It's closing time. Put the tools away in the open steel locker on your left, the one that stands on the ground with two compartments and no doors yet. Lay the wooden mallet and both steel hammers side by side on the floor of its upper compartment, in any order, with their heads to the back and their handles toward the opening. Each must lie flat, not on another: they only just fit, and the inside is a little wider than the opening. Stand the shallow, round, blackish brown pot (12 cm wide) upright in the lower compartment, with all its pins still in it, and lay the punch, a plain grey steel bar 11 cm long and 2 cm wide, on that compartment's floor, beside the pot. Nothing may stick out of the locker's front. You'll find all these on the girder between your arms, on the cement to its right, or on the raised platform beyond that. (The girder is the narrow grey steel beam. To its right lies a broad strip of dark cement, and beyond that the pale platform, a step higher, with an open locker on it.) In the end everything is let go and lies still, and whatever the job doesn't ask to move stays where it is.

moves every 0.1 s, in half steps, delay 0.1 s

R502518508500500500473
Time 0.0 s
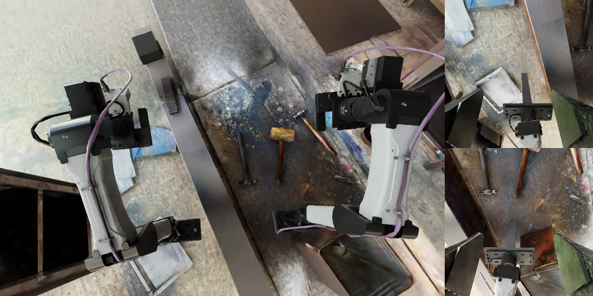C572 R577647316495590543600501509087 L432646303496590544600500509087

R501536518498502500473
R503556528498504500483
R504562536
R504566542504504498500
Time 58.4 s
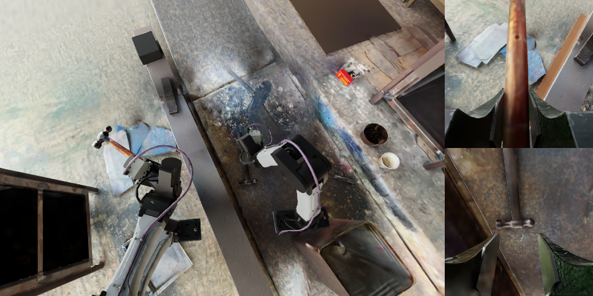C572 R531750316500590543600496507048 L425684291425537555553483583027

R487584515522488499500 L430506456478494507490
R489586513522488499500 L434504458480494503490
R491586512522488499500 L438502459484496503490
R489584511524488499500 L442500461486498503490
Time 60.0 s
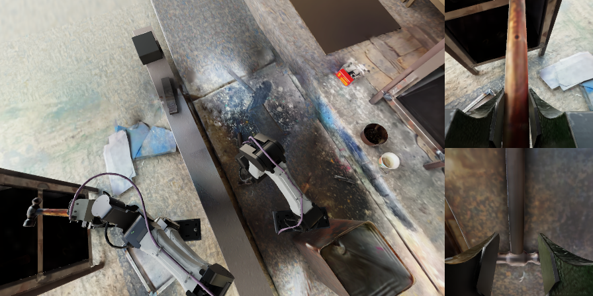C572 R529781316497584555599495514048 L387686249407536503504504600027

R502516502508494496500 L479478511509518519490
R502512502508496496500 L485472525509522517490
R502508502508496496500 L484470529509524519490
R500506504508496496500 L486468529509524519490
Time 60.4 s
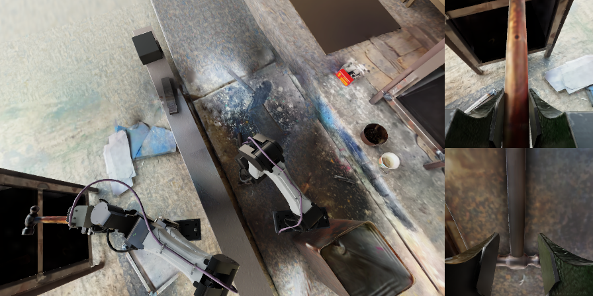C572 R529783316496583555599495514048 L386689245406535499500504600027

R502508502508496496500 L485470523509522521490
R502510500508496496500 L485470521509520521490
R504510500508496496500 L485470523509520521490
R502508500508496496500 L485468525509522521490
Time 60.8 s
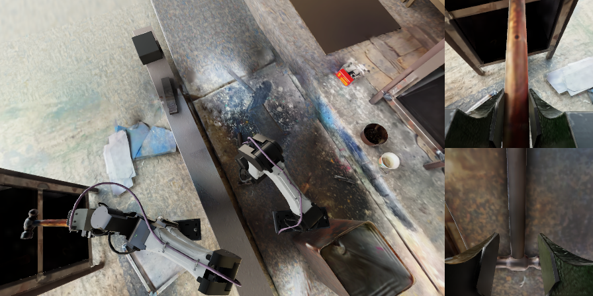C572 R529783316496583556599495514048 L385690242406534497499504600027

R502506502508496496500 L484464531509522521490
R502506502508496496500 L484462535509524521490
R502506500506496496500 L486460539507526518490
R502504500504496496500 L486460539507526518490
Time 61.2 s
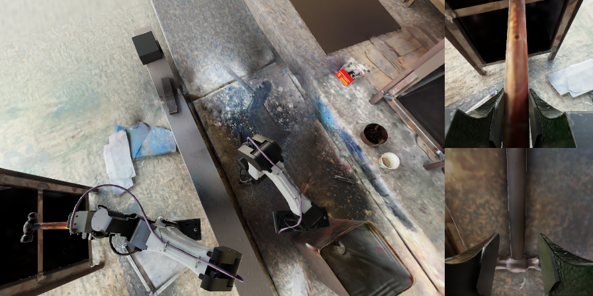C572 R529784316496582557599494515048 L385690241406534496497503600027

L488462537507524518490
L486462537507524518490
L488464535507522516490
L490470532507520514490
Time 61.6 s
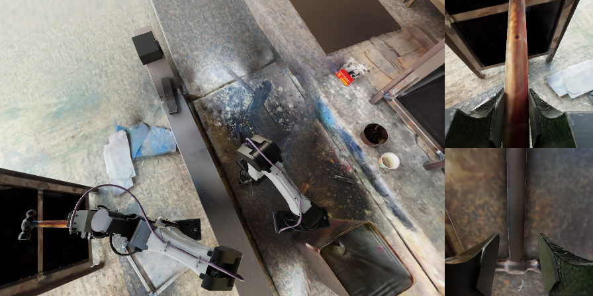C572 R529784317496581558598493516048 L384689242405531499500503600027

R502502496 L495478528507516510490
R502502496 L497486522506512506490
R502502496 L499496516504510502490
L499502510502506498490
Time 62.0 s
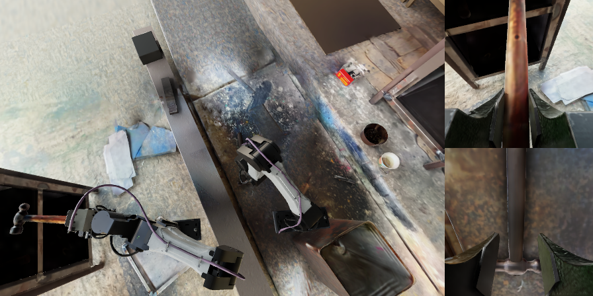C572 R529784317496581559598493516048 L383685245403525505505501600027

L502506506
L502506502
L500506498
L500504498
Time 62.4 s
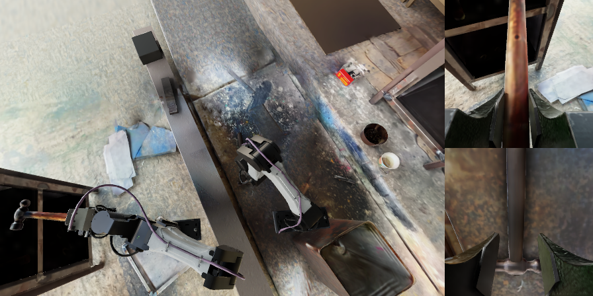C572 R529784317496581559598493516048 L383685246403525508508500600027

R502522500500500500513 L492504498
R504542502500500500513 L484502497500496496490
R502550504502500500508 L468500494500494496490
R499544510 L454494492500492498490
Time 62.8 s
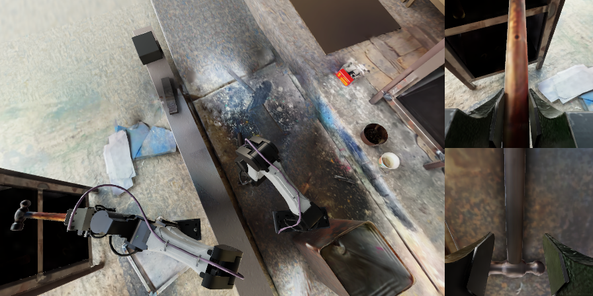C572 R530789315497582557598492516060 L382687246404527507507501600027

R493526518 L436480491502490502490
R491518522506500504500 L422462492504490506490
R493516518506502502500 L406446495505490512490
R497518516 L392430496507490518490
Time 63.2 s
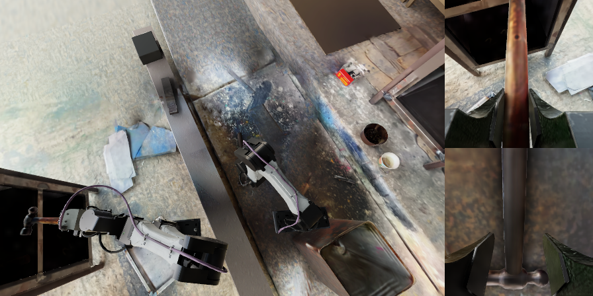C572 R530795315497582558598492517060 L376695243408540501502503600027

R499520512 L386430496507490522490
R499520512 L386440492505490520490
R499518512 L390452490503488518490
R497518514 L392460488503488514490
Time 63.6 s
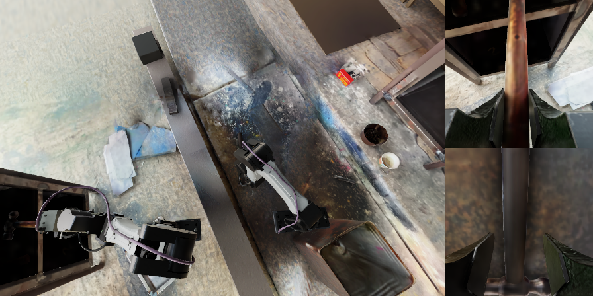C572 R530799316497581558598492517060 L362693242408539496497502600027

R499516512 L394466488503488514490
R499514512 L395468484503488514490
R499508512 L395472482503486514490
R502508508 L395476480501486512490
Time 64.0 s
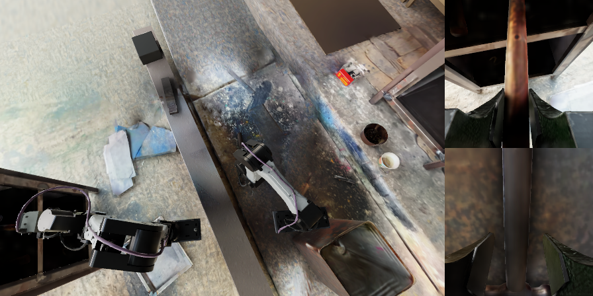C572 R529801316496581559598492517060 L348694241408538493493502600027

R504508506 L397480481501486512490
R504508506 L399482477501484512490
R506508504 L401486475501484512490
R506508504 L401488471501482510490
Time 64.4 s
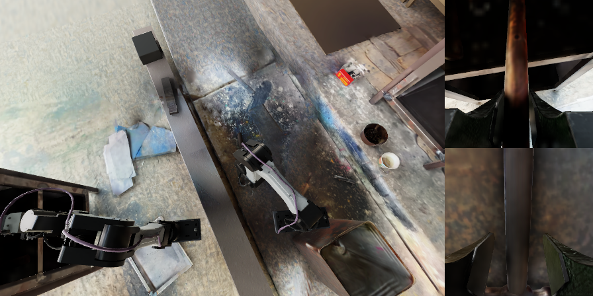C572 R529801317496580560598493516060 L333696239408538490490502599027

R506508502 L402490469501482510490
R506508502 L402492469499482510490
R506508502 L404494469502484508490
R508508500 L406496467502484508490
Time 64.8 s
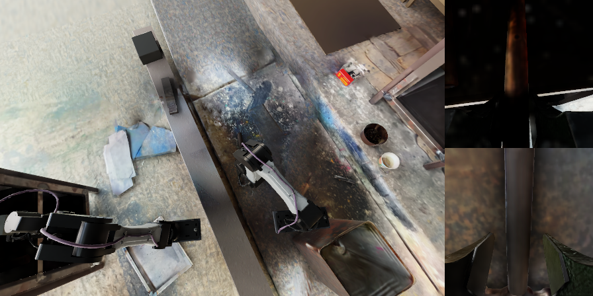C572 R529801317496580560598493516060 L319699237408536486486503599027

R508508500 L406496465502484504490
R508508500 L408500463502486502490
R508508498 L418504464502486496490
R506508498 L432512464502488492490
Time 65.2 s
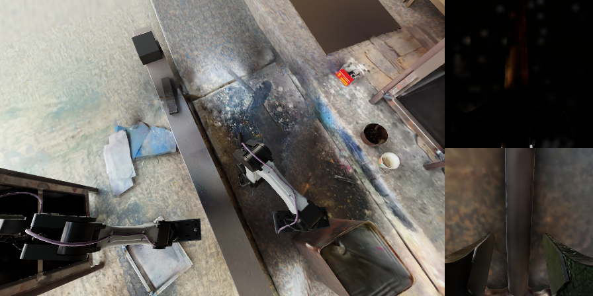C572 R529801317496580560598493516060 L304700234407533483482502598027

R508508498 L452516469503490490490
R508508498 L465524474503488488490
R508508498 L473526479503488486490
R508508498 L475524481505488486490
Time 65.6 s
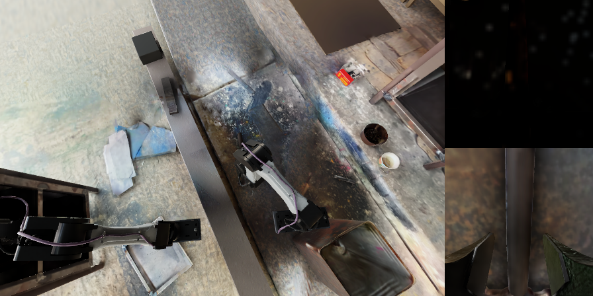C572 R529801317496580560598493516060 L296701230408535480480502598027

R508508498 L479520479505488488490
R508508498 L487514477503488490490
R508508498 L489512477502488492490
R508508498 L489514479502488492490
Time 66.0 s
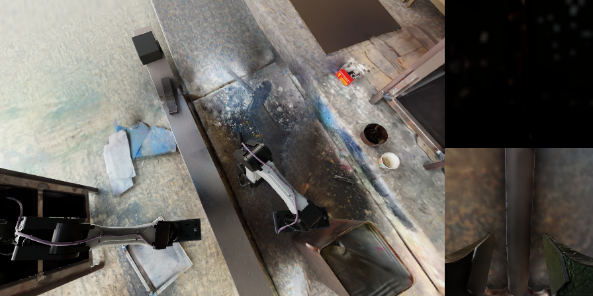C572 R529801317496580560598493516060 L293704230410538480479502598027

R508506498 L487516479502488492490
R508508498 L489520479503488490490
R508508498 L493522480503490490490
R508508498 L499520480503490490490
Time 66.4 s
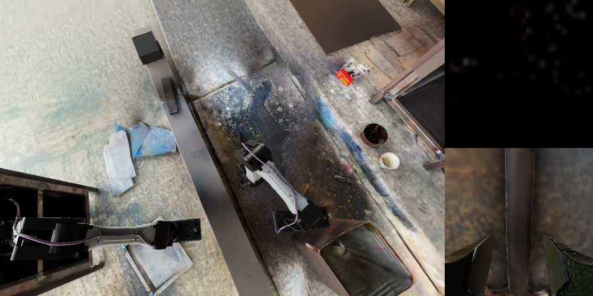C572 R529801317496580560598493516060 L291704229410539479478501598027

R506508498 L503520482501490490490
R508508498 L503520482501490490490
R508508498 L503520482501490490490
R508508498 L503520482501490490490
R508508498 L505520484500492492490
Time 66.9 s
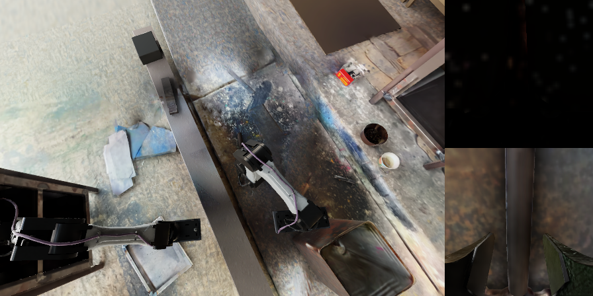C572 R529801317496580560598493516060 L290704229411539479477501597027

R508508498 L509520486500492492490
R508508498 L509520490498494492490
R506508498 L509520490498496492490
R508508498 L508520492498498494490
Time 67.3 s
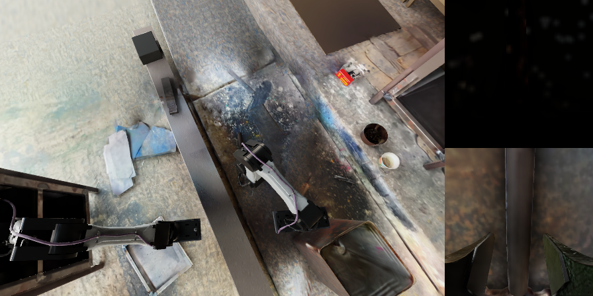C572 R529801317496580560598493516060 L290704228411540477474500597027

R508508498 L508518494498498494490
R508508498 L508518494498500494490
R508508498 L508518494498500494490
R508508498 L508518494498500494490
R508508498 L508518494
R508508498 L508518496
R508508498 L508518496
R508508498 L508518496
R508508498 L508516496
R508508498 L508516496
R508508498 L508516496
R506508498 L508516496
R506508498 L508516496
R508508498498500498460 L508516496498500496522
R508508498498502498460 L508516496498500496522
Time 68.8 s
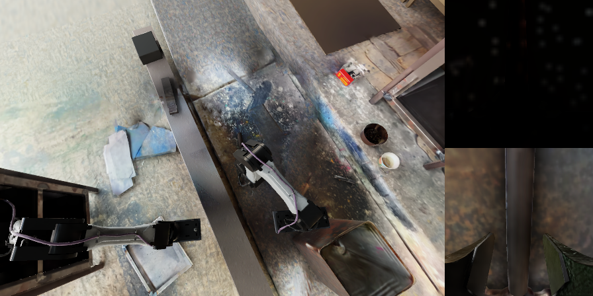C572 R528801318495580560598493516053 L290704227412540476474500597028

R512506497496502496460 L508516496498500496520
R510506493494500498473 L505516514502504494500
R512508493494500496473 L505516520502504494500
R511508491494500496473 L505516520502504494500
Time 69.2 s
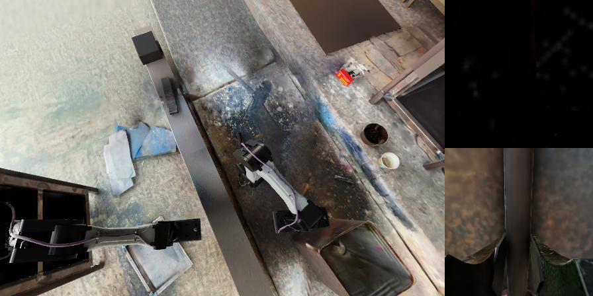C572 R528801318495579561598493516028 L290704224412539473472502596048

R511508491 L505516520502504494500
R511508491 L505516516502504494500
R510506493 L505516514502504494500
R510492493 L531498520500504500500
R510478493 L555482527500504506500
R510464493494500498490 L576466532497504510500
R508460494 L567460530498504508500
R501434510494490502490 L567456530498504506500
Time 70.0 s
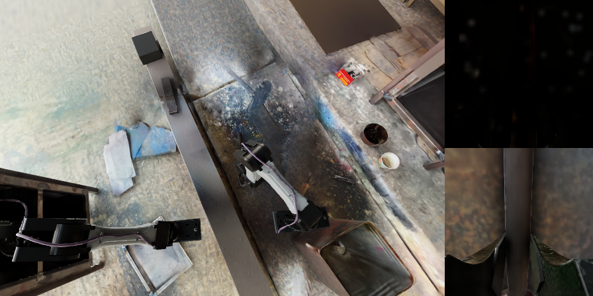C572 R529801316496580560598492516028 L297704226411536473472501596048

R486408535495482510490 L569450528498502508500
R473384557497476518490 L583446530498502506500
R460394566503480520490 L559444525498502508500
R432398571503470524490 L555442523500502508500
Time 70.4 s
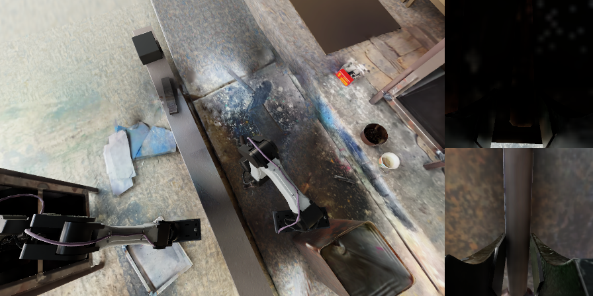C572 R535794314496586551597491522028 L310704230411537474472502596048

R408402565501458526490 L557438521502500508500
R419418552501462524490 L547438517501500510500
R413408549498460530490 L549436523503500510500
R411400549496458534490 L555434523503500512500
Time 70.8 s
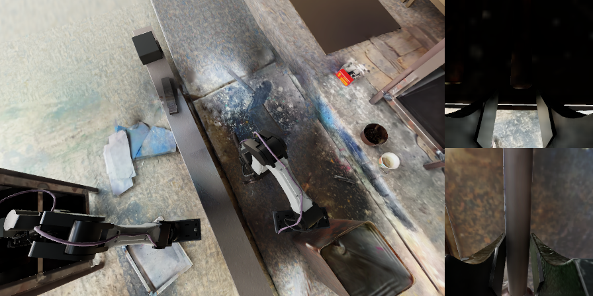C572 R529787317484588545593498537028 L320704233412540474473505596048

R421378546500464536490 L564432531503504512500
R425358548510470539490 L562428539505510512500
R435378547514480535490 L528422530507506518500
R446378535514482535490 L528424532507508518500
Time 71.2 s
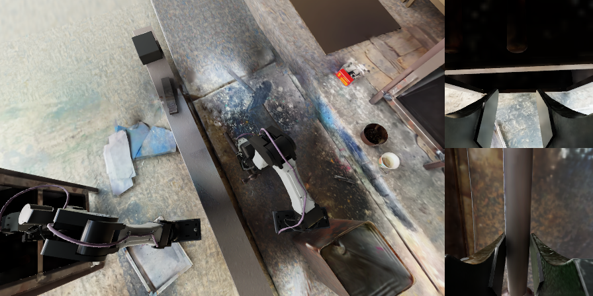C572 R523777319471588538587507549028 L331704238413544477477507597048

R456406530510486529490 L513432523507506518500
R465390522512488531490 L526440537507514516500
R464372528520488535490 L528438548507520516500
R462350530526488539490 L537438562507528516500
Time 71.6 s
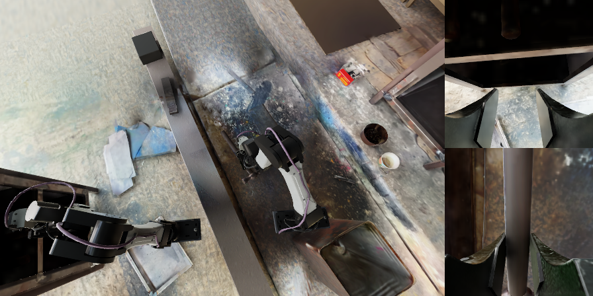C572 R523770318465586536584512552028 L337704241413545480481508598048

R456368542526490537490 L519434553509522519500
R451392549526490533490 L504434538509518519500
R462390546526478533490 L510442547507524516500
R478372535528464534490 L529450566507534514500
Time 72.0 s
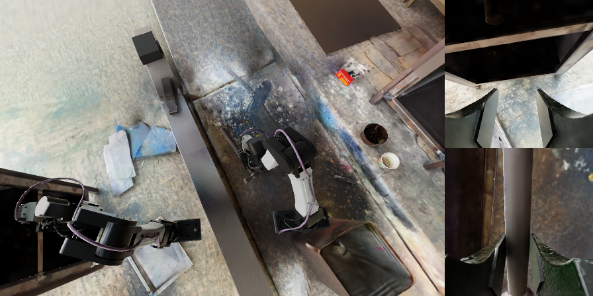C572 R523760317460583538583515554028 L343703246412545487489507599048

R478372537530464534490 L527446565507534514500
R480374539530454532490 L526444573507538516500
R480388531528444530490 L528446576507540516500
R489398515523434525490 L540452584507546514500
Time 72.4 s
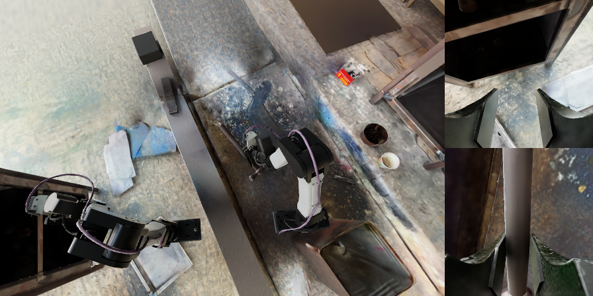C572 R526751319451579537575516565028 L349705253412547499503507600048

R497404514523430521490 L543450590509550515500
R495406516523426519490 L541448590509550517500
R489408519525424517490 L545450591509550515500
R487408519525426517490 L549454591509550515500
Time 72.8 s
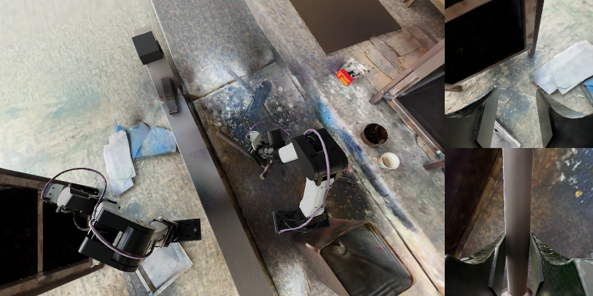C572 R532747318443579524555515582028 L358706264415549517523506597048

R487410515521426515490 L551454589511552515500
R487412509519428515490 L553456587511552515500
R486412505515430513490 L556456585513552513500
R480408501513432513490 L555452587513552513500
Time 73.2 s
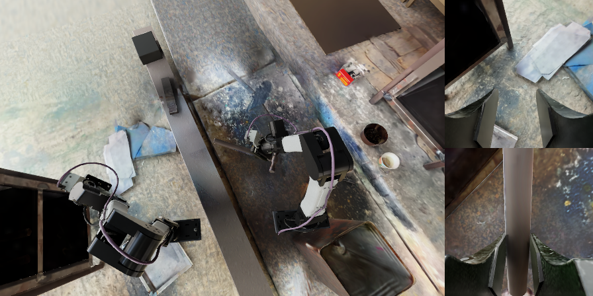C572 R535743320442581509527509596028 L368708274422551536545506589048

R474406495511434513490 L558452585513552513500
R466404492509440515490 L564454583513552513500
R461406488505446514490 L570458582513554511500
R461412484503458514490 L558458569513546511500
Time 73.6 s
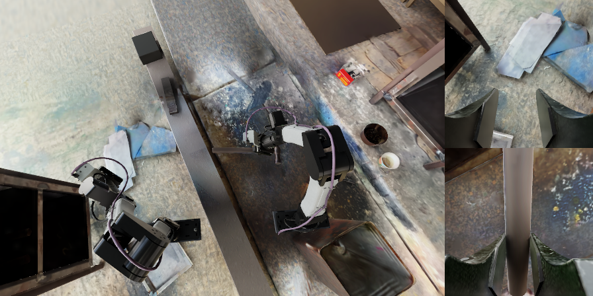C572 R536737322445583496498503600028 L378709285433551553564504577048

R457416484501466514490 L559456567515546511500
R461422482501472514490 L564456570515548511500
R465424486501480514490 L561456563515544511500
R466422490501482514490 L565454566517546511500
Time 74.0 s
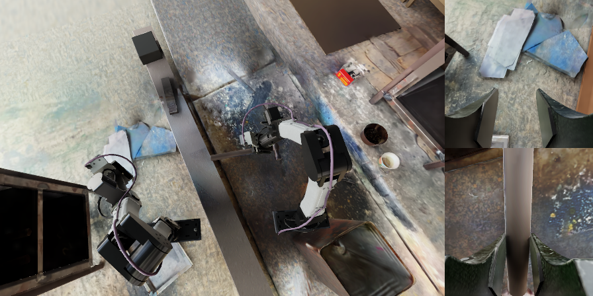C572 R534734321447584487482503598028 L388710292445552566578502563048

R464420492501484514490 L569454564518548509500
R464420494503486514490 L563454559518544509500
R462420494503486516490 L569452560520546509500
R464418490501486514490 L575452558520548507500
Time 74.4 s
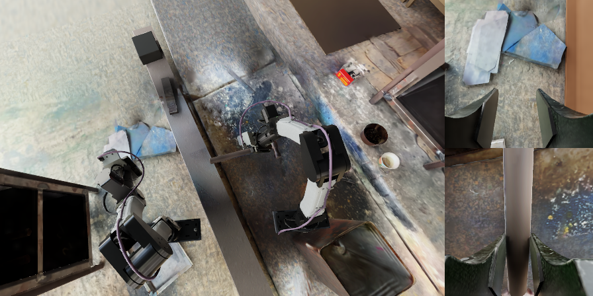C572 R532731321450585484475503597028 L398710299460552575588500547048

R466418492501486514490 L569452554520546507500
R464418492503488516490 L573450554520548507500
R466420490501488516490 L581450552520550507500
R469422488501490516490 L570452546520542507500
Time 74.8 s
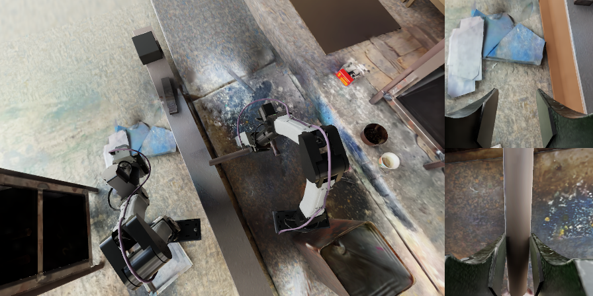C572 R530729321451585482469503595028 L408711305476551583596498529048

R470424490501494516490 L574450542520544505500
R472428491501496516490 L578450542520546505500
R474430491501498516490 L568450538520540505500
R474430493501498516490 L574448538522544505500
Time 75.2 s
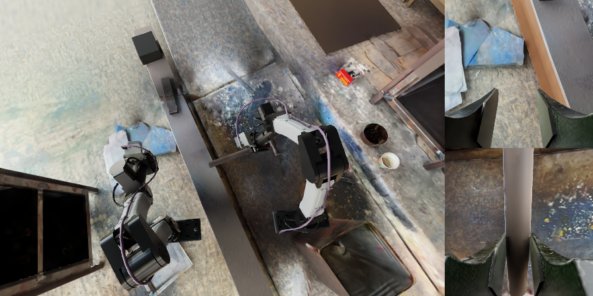C572 R530728321452585480466503594028 L419710309492550586599497510048

R474430493501498516490 L580448538522546503500
R474430493501498516490 L570448536522542503500
R474434495501498516490 L576446534522544501500
R476446495501500516490 L580446534522546501500
